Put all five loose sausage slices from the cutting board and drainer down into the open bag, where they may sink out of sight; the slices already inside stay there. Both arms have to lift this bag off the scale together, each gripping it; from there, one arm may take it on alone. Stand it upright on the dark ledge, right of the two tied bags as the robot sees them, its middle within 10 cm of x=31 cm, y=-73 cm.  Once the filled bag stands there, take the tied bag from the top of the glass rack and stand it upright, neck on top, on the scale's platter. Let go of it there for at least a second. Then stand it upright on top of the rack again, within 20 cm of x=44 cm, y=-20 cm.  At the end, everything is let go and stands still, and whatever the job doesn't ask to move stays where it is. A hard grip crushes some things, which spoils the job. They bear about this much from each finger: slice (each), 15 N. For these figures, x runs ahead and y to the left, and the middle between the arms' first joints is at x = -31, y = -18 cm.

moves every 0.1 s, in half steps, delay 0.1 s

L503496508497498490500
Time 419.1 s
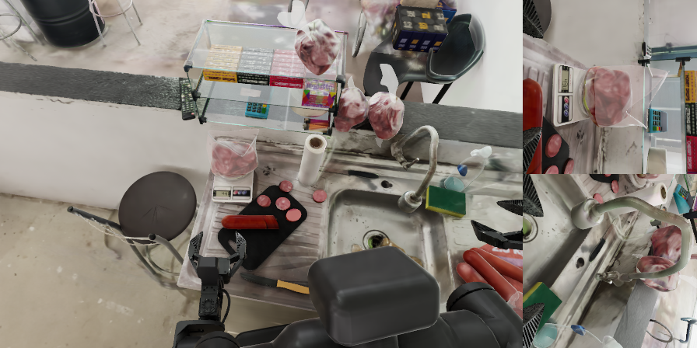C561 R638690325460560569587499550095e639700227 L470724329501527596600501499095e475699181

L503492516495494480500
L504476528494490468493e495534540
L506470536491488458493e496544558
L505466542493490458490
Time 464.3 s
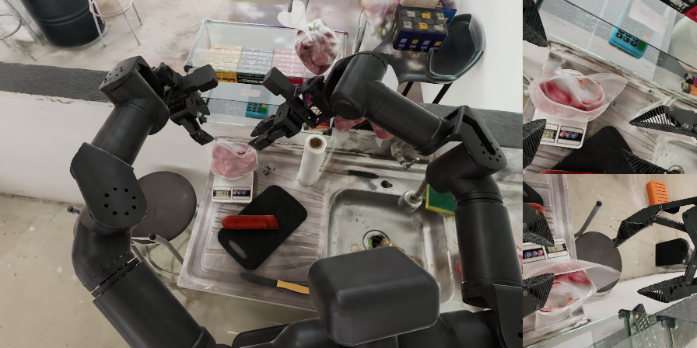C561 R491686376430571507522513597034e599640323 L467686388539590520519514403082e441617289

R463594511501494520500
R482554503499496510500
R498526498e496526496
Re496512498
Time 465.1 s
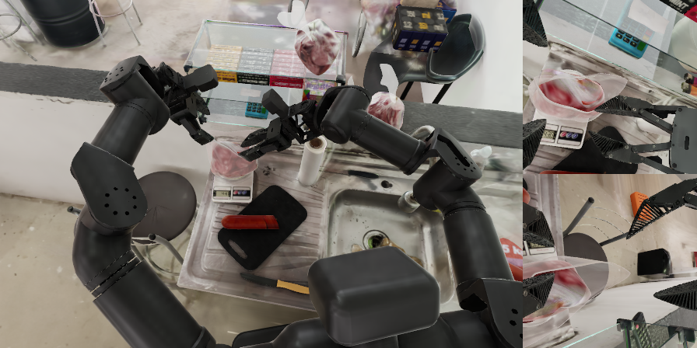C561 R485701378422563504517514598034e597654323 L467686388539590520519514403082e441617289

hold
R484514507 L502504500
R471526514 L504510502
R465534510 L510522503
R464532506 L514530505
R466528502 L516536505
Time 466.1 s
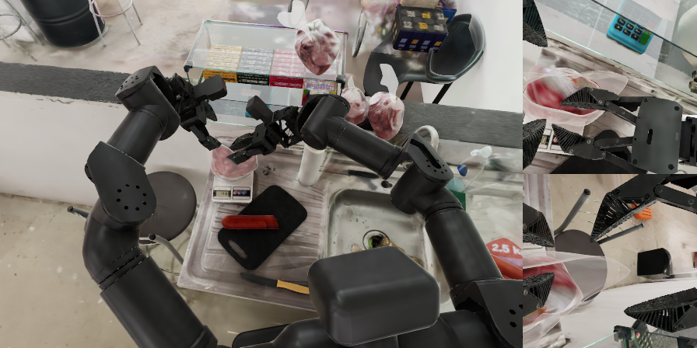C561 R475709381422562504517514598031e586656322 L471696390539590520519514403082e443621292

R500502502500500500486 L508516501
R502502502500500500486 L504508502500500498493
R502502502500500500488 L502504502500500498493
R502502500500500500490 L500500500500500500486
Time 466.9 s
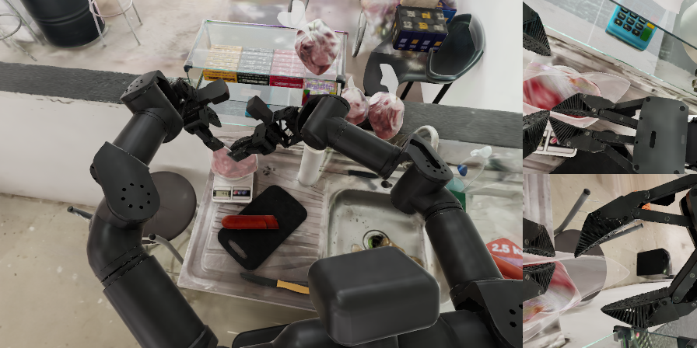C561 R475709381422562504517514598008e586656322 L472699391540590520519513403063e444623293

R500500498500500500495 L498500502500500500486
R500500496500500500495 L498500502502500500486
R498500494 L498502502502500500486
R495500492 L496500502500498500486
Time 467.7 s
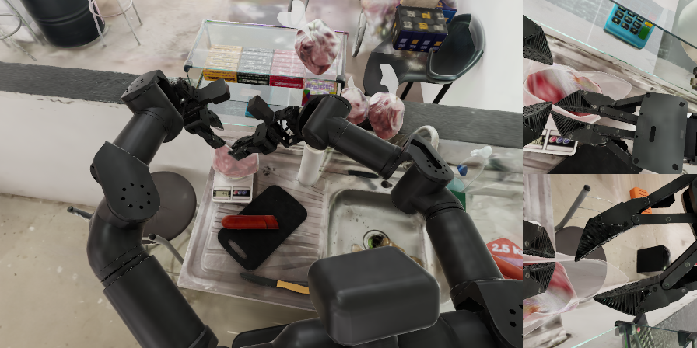C561 R475709382422562506518513598005e586657322 L473699390540590519518513402045e444623293

R495500492 L494502504502498500493
R495498492 L494500504500498500493
R495498492 L494500504
R495500492 L494502504
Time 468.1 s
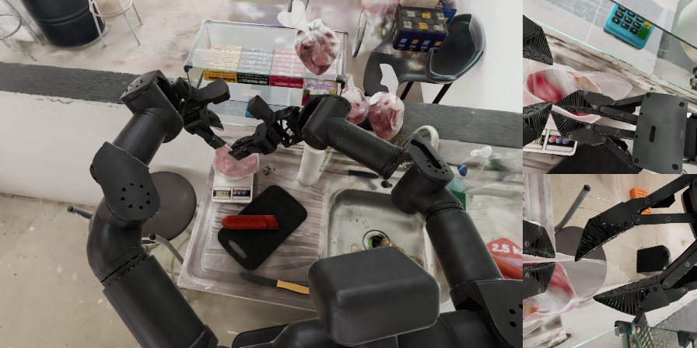C561 R475709382422562506518513598005e586657322 L473699390540590519518513402045e444623293

R495500492 L494502504
R495500492 L494502504
R495498492 L494502504
R495498492 L494502504
R495500492 L494502504
R495488490 L496490504
R495476490 L496478502
R495456486 L496458498
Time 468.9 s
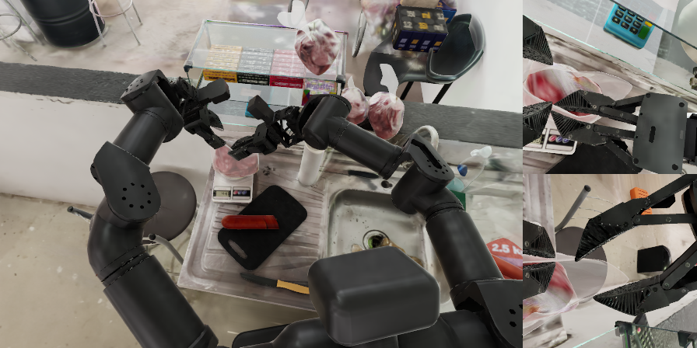C561 R476709382422563506518513597005e587656322 L473698390540590518518512402045e444622293

R495438484 L496438496
R495432478 L495434490
R496434474 L497436486
R496448476 L497450488
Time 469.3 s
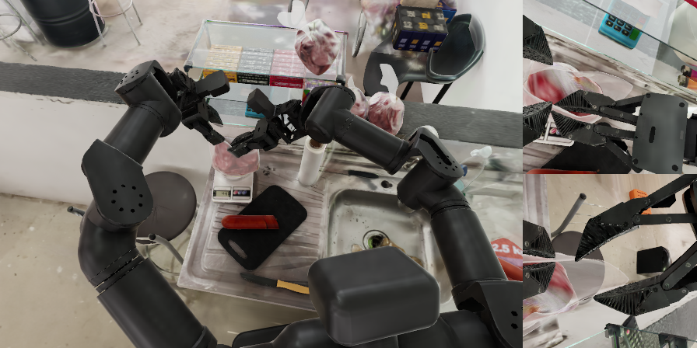C561 R476700379423563505518514597005e589653323 L473689387540590518518512402045e443617290

R495462480 L495464492
R495478486 L496480498
R493486490 L494488504
R493490492 L494492506
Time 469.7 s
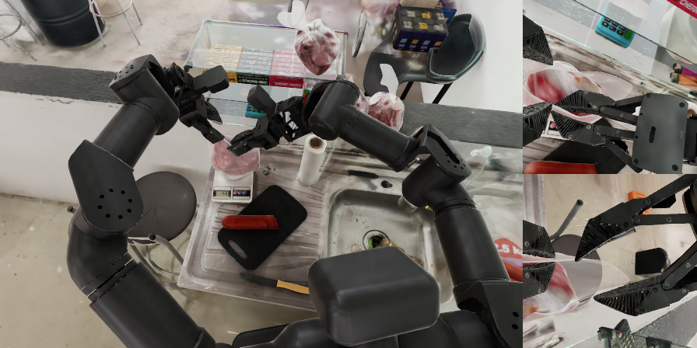C561 R476695376422563506518513597005e591651323 L474684385540590518518512402045e441614288

R493490492 L494492506
R493490492 L494492506
R494490494 L494492506
R494490494 L494492506
R493490492 L494492506
R498496496 L498496502502500500536
R500502500500500500496 L500500500500500500536
L487476487498500500529
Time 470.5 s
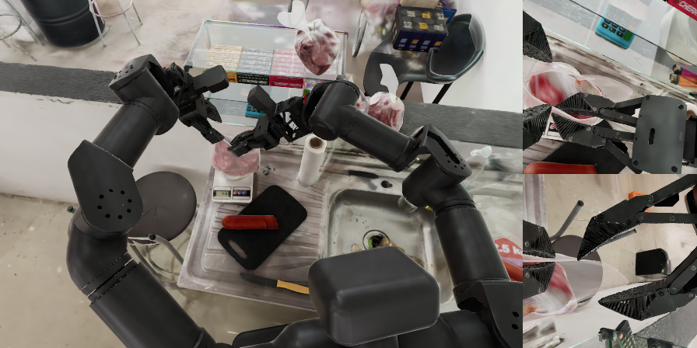C561 R477697376423563505517514597004e591651323 L473684385540590519518513403068e441613287

R496488504 L474454474498500500513
R494486504 L460430471
R494486504 L458426469
R514458493502504504497 L466440476
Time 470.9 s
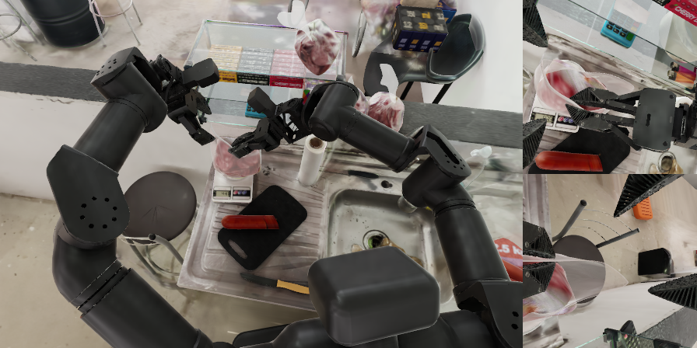C561 R477697376423564505518514597004e592651323 L468675380540590518518512402081e438610283

R533432484502510504497 L477458482
R555404476502514504497 L489480489e487502489
R568392473502516504497 L496492496e492506497
R572382471502516506497 L504500498
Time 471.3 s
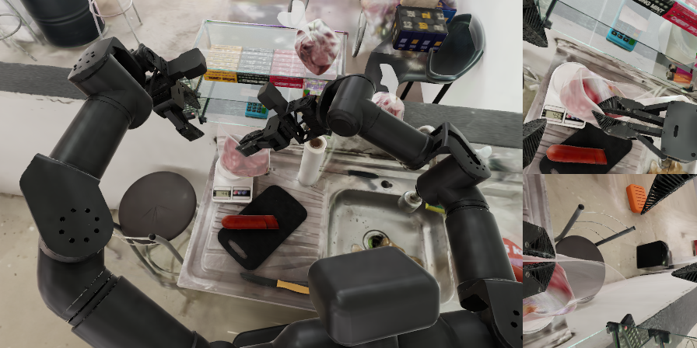C561 R485686371424564510526515596004e601650323 L464667377539590519518513403081e436608279

R574382473504518506497 L502502496
R575384475504518504497
R577386477504518504497
R583386484504520504497 L507492508501492492500
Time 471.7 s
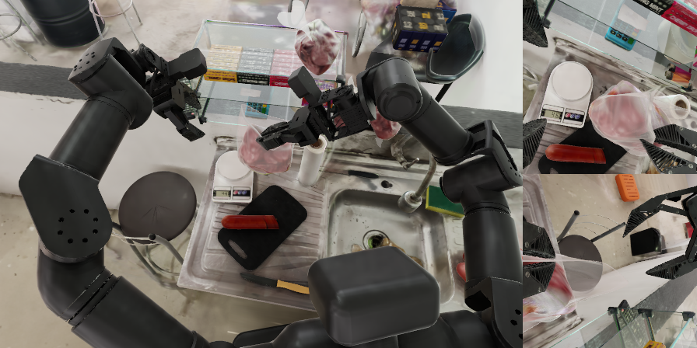C561 R501666363425563519537515592004e613646321 L464667377540590519518512402081e436608279

R588390490502522504497 L513482519505484484500
R594396500504524504497 L522472531509474477491
R599400505504526504497 L529464538510466471491
R607406513504528502497 L533458540512464469488
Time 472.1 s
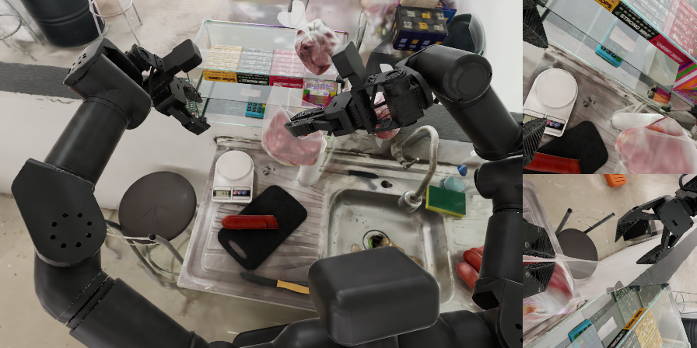C561 R518646359428562530550517585004e625636316 L468663382548583529535513407078e434609278

R609410519504528502497 L533456540512464469492
R612416527504530502497 L538456536512464469490
R614418532502530502497 L542456533512464469493
R615424538502530502497 L548456527512464471492
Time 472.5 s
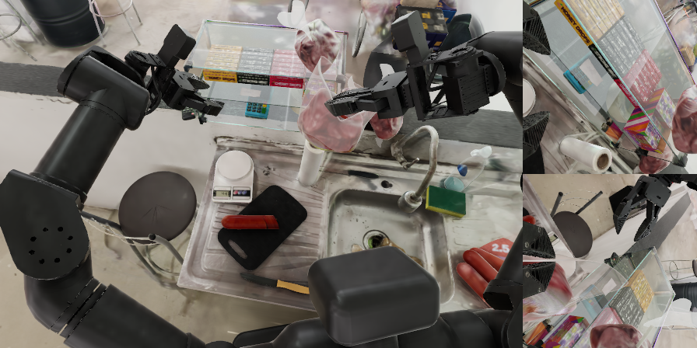C561 R540631362435562543565516574004e638627308 L475654392554567551562510422066e431610275

R615428542502532504497 L552456523512464473495
R617436544502532504497 L561454516510464473494e479526491
R617440548502530502497 L565454514510462473495e482530497
R620448550502530502497 L575454507512462473495
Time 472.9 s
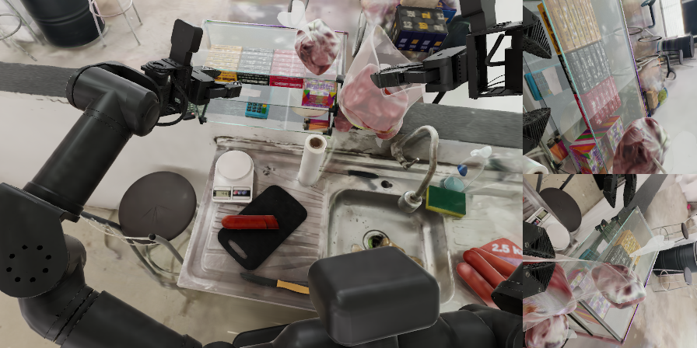C561 R563620371445562556579517559004e644620300 L485644397547551572584501445058e427613273

R618456550502530504497 L576454503512462473500
R620474552502528504497 L582456499510462475500
R622486554500528502497 L586456496511462477500
R616506554500526504497 L600454489511462479500
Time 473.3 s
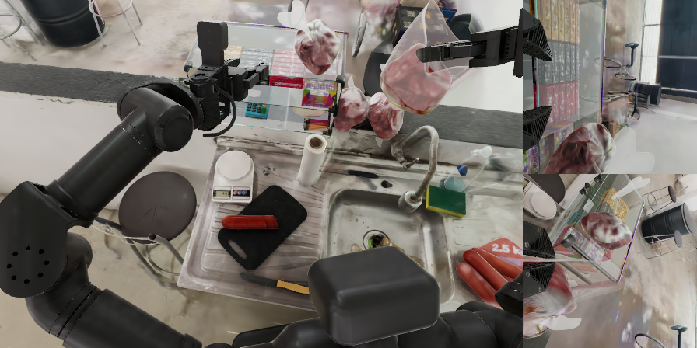C561 R587615382457562566589517542004e646618297 L499633400529535589596487474055e428616276

R610520555500522504497 L603456487511462479500e561506568
R604546553498518504497 L609454485511462479500e583506579
R596558554500518504497e523528486 L609456485509462477500
R585574548500514504497e531536480 L599460485509468481500
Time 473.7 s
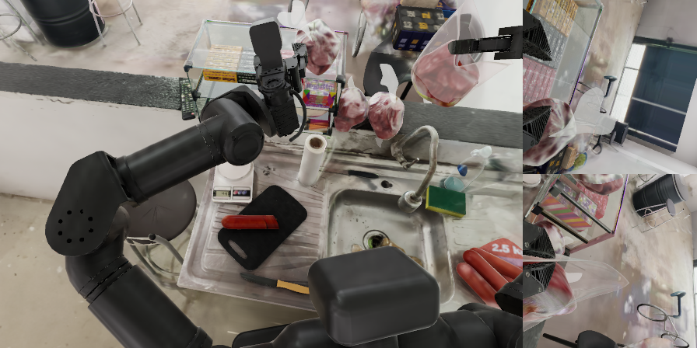C561 R609622393467562572594518528004e649621296 L516622398503525597596472504055e442615288

R583582545500512502497 L583464488509470483500
R577588545498510502497 L554476494505478490500
R573590545498510502497 L540484497504488494500
R573590545500510502497 L510488501502494496500
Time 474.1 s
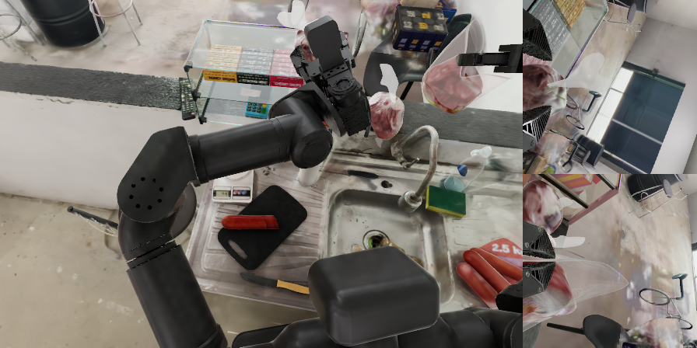C561 R628641405473562574596519520003e654629292 L531615396486521597590461521055e462612297

R575592545500510502498 L506496500e509478491
R567596540498508500498 Le505474488
R554598532498508500498 L500494498
R536594524 L502498498
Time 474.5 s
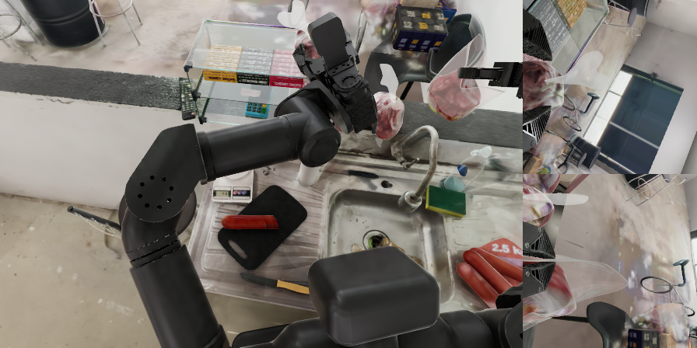C561 R639658412476561575597520515003e656635291 L531615396486521597589461522055e464610297

R527592514
R514570507 Le507480489
R508550503 Le507474487
R502518502 L500494500
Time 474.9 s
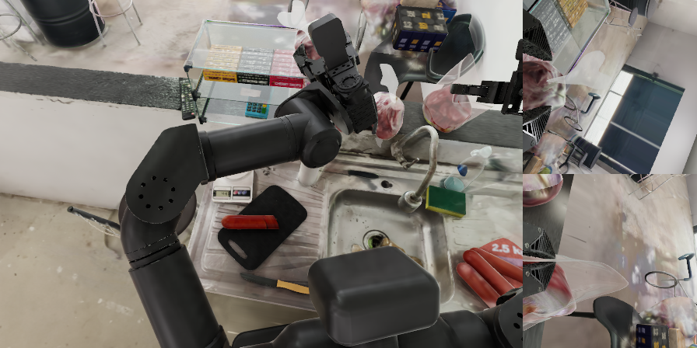C561 R643674415477562575597520513002e658640289 L532615396486521597589461521055e464608296

R504508498
R506506498
R506506498
R506506498
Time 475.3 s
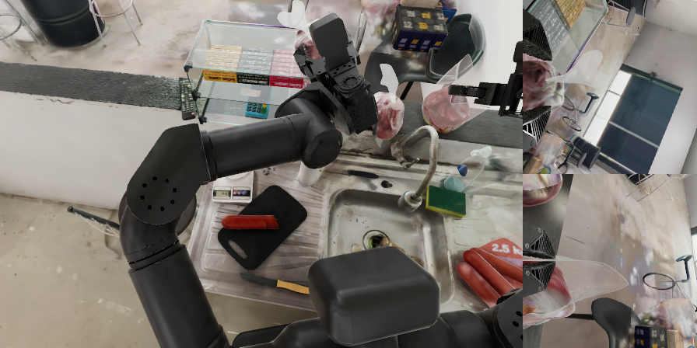C561 R643675416477561576597520514002e658641288 L532615396486521597590461521055e465607295

R506506498
R506506498
R506506500
R506506500
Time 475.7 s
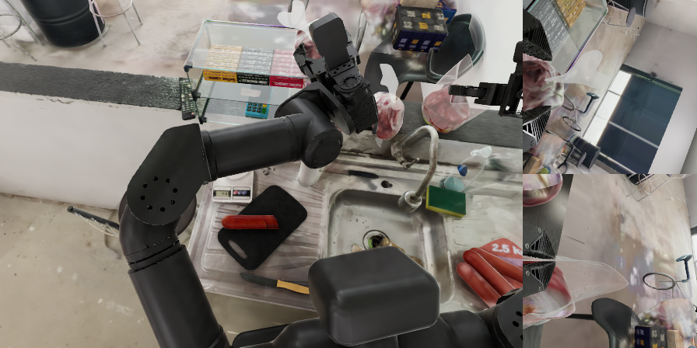C561 R643675416477561576597520514002e658641288 L532615396486521597590461521055e465606295

R504502498500500500527
R502498496500500500527
R500498498500500500522 L500504528500500500494
R496494502502500500509 L498506556500500500494
R501476480 L490514567500498500489
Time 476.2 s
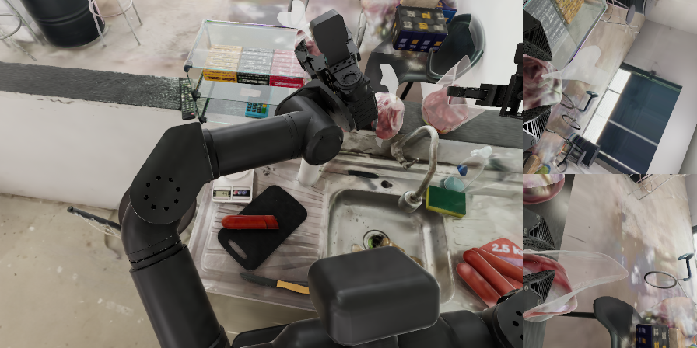C561 R644675415477562575597520513027e659640287 L532614399487520597590461520052e466607296

R507458457 L488516563500498500492
R520436441 L488516555498498500489
R522428432 L487514549498498500492
R518434443 L492510529498498500460
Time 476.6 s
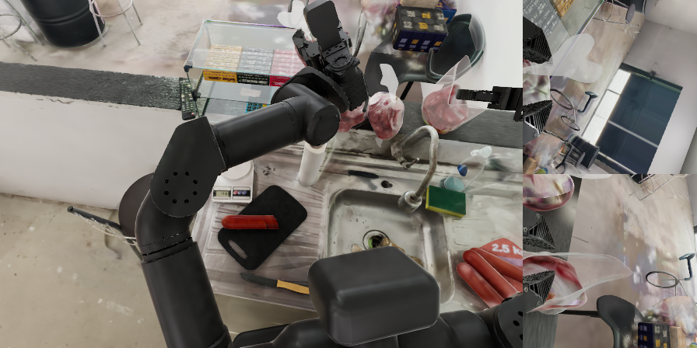C561 R646669405477562575597520513028e662639281 L531616411486520597590461521041e470610298

R515444455 L495510512498498500462
R505466478 L500504504500500500472
R500480496 L500504502500500500489
R492490503 L500504502500500500491
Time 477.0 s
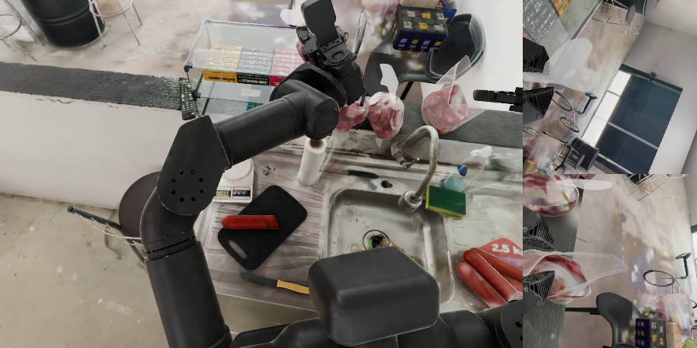C561 R650662397478562575597520513028e665637275 L530617414485520597589461522010e472611299

R492490503 L500504502500500500492
R492490503 L500504500500500500492
R494494502 L500504500500500500492
R496496502
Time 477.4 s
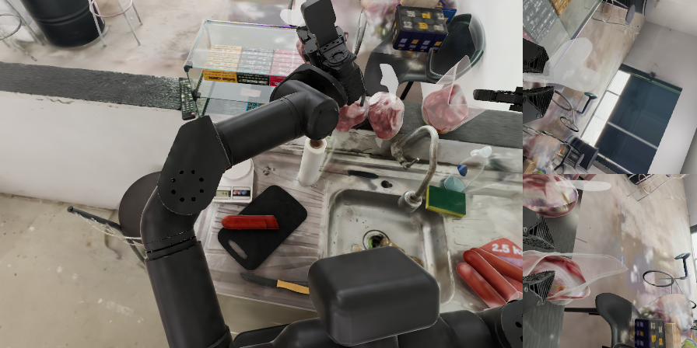C561 R649661397478561576597520513028e665637275 L530617414485520597589461522009e472611299

R496498502
hold
hold
hold
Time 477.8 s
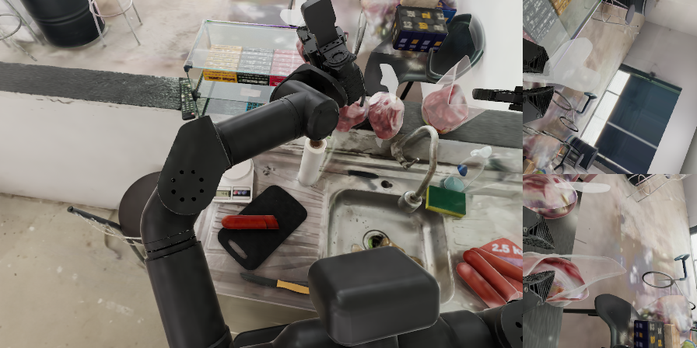C561 R649661398477561576597520513028e665637275 L530617414485520597589461521009e471611299

hold
L497470490
L497440482
L473426452502504500493
L447418425506506498493
L422436409506508498493e380490450
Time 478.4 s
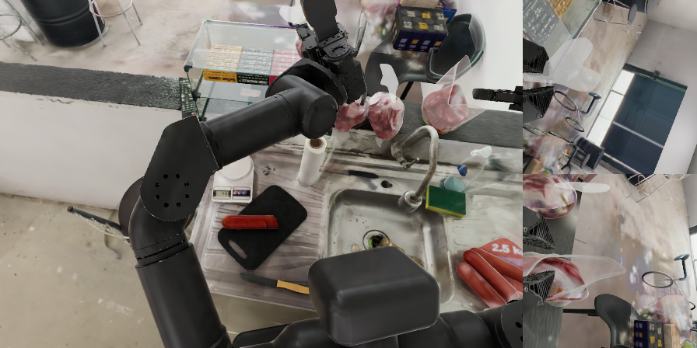C561 R649661398477561576597520513028e665637275 L527612407487523597590463521009e465607295

L423452401506510498493e376504444
L419474401504510496493
L421484401506510498493
L424510409506506498493
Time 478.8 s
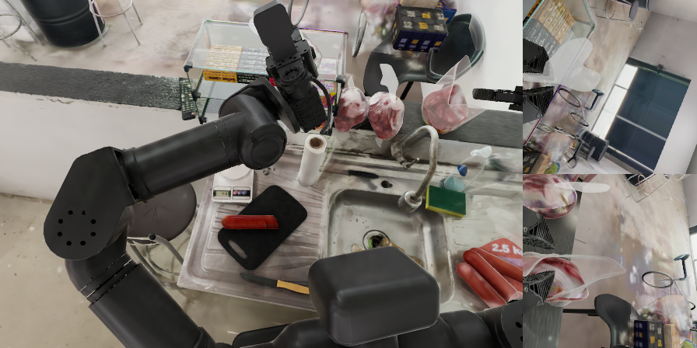C561 R649661398477561576597520513028e665637275 L511609388494523597591462515009e441609284

L428536417506504498493
L439568434
L449588449
L459606461
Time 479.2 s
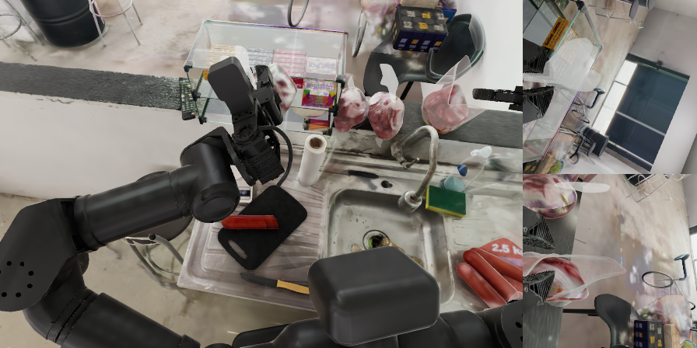C561 R649661398477561576597520513028e665637275 L497620373496521598592462512009e424618271

L462610466502498498493e462578476
L462614470500496498493e468580478
L462616470
L462616470500496498492
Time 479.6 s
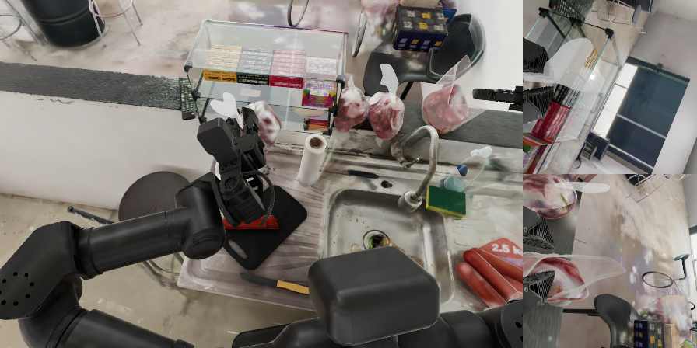C561 R649661398477561576597520513028e665637275 L489644366495521598592462513009e416633266

L462616470
L461622485498496498492
L456622499498494498492
L454610531500494498492e502562496
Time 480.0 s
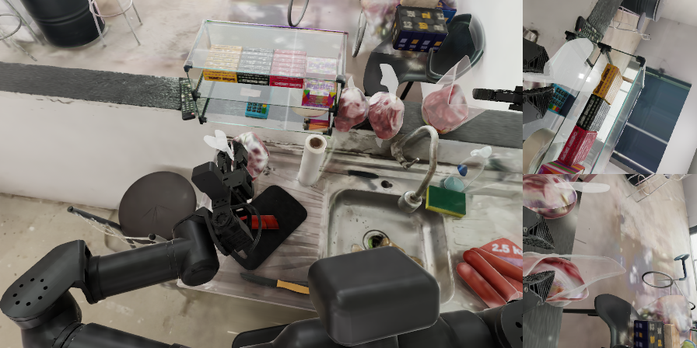C561 R649661398477561576597520513028e665637275 L482668361493521598591462515010e413646261

L454604557500492500492e511558511
L455582583502490500492
L464568597504494498492
L466556596506494500492
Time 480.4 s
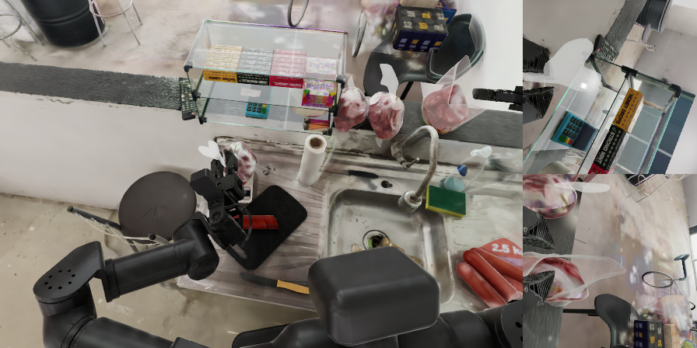C561 R649661398477561576597520513028e665637275 L474691373489523597590462519010e415656264

L466556588504492500492
L480556565504496500492
L489552543506498500492e525548518
L496542524e518542507
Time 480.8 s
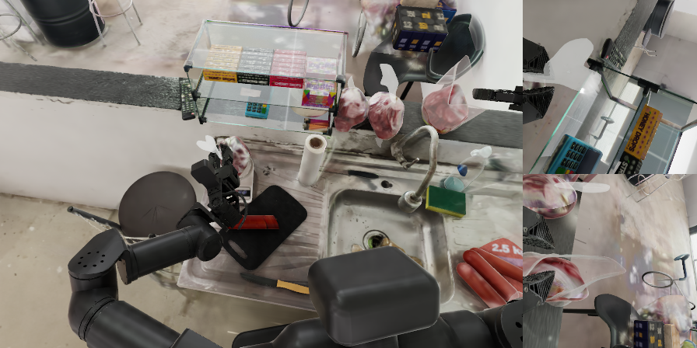C561 R649661398477561576597520513028e665637275 L469706388486522596590462522010e421662272

L495532514
L497510508
L496506502
L496504500
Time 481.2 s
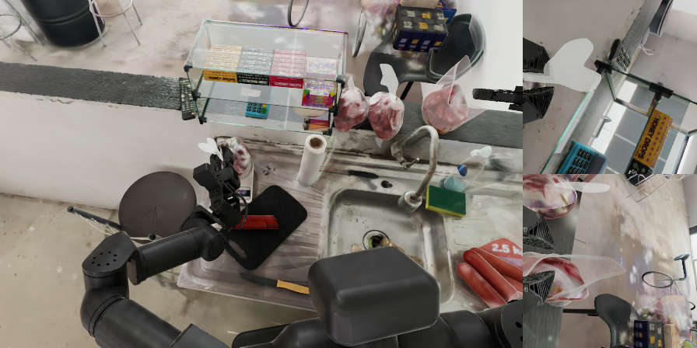C561 R649661398477561576597520513028e665637275 L469710390486520597589461521010e424668273

L496504500
L496504502
L496504502
L496504500
L496504500
L498502498500500500540
L502500496500500500540
L504494472502500500537
L505486450502500500520
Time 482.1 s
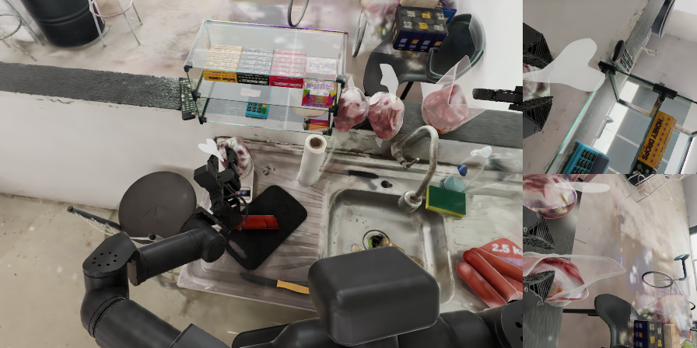C561 R649661398477561576597520513028e665637275 L470711387486520597590461521045e423668272

L503492448500500500508
L503490460
L501492480
L498494496
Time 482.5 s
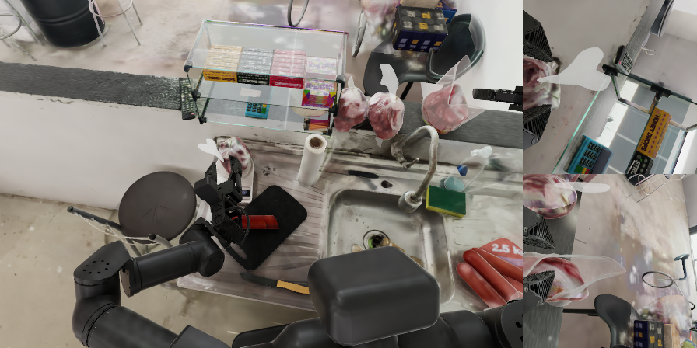C561 R649661398477561576597520513028e665637275 L471710379486521597590461521052e421668269

L496492502
L496492502
L496492504
L498494504
L498494502
L498496502
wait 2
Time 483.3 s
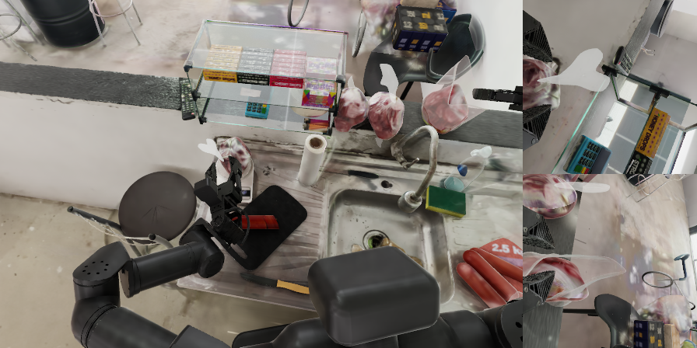C561 R649661398477561576597520513028e665637275 L471710379486520597590461521052e421668269

hold
L497500518500500500495
L494502536500498500495
L495500546500498500490
L495502546500500500492
L493500543500500502490
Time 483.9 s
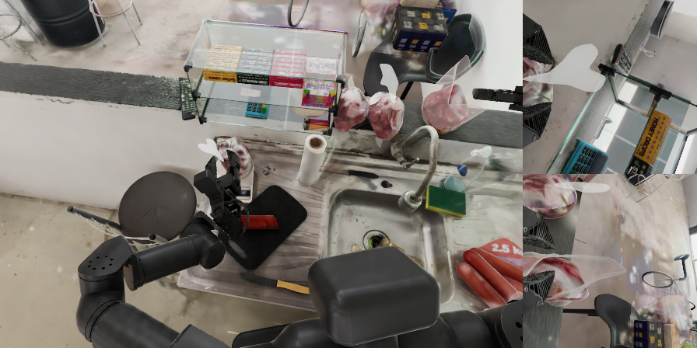C561 R649660398477561576597520513028e665637275 L469710386485520597589460522045e422668271

L494502536500500502493
L500500524500500500460
L501502510500500500462
L502502504500500500473
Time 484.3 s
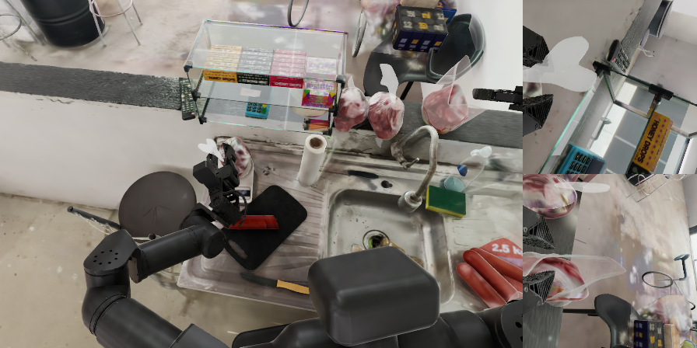C561 R649660398477561576597520513028e665637275 L468710392485520597589461522020e424668274

L502502500500500500490
L502502500500500500492
L502504500500500500493
L502504500500500500493
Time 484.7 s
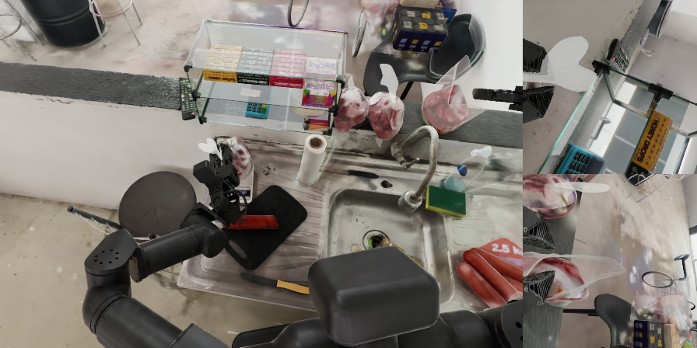C561 R649660398477561576597520513028e665637275 L468710392485520597589461522008e424668274

L502502498
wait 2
L503470486
L506438472
L511400457502504500493
